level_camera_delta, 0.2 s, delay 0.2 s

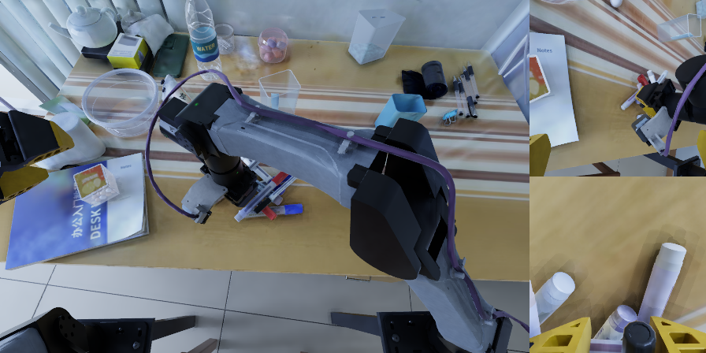R -58 517 213, 4 100 -3, -76 5 64, 34. L -297 328 185, 51 70 51, 75 -65 15, 93. Camera 545, 1 90 43, 100 -1 0

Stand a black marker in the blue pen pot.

R494488504503500505499 L500500500
